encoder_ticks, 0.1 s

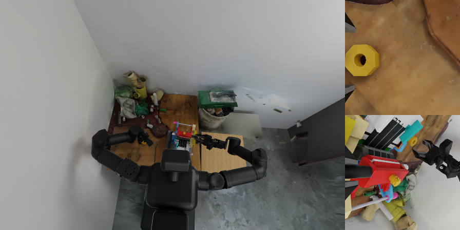R joints 87 -106 -43 -103 -14 -39 -3, 365 -172 218, 34 88 -32, 77 -7 63, 23. L joints -86 67 -123 -116 -15 16 -55, 344 292 67, 3 2 -100, -78 63 -1, 71. Camera -85 14 1424, 47 2 -88, 9 -100 2
3033,841,1554,871,1884,1607,2008,23,1066,2815,652,732,1872,2228,1420,71

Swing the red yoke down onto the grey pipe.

3042,835,1551,874,1909,1608,1979,22,1066,2815,652,732,1872,2228,1420,72
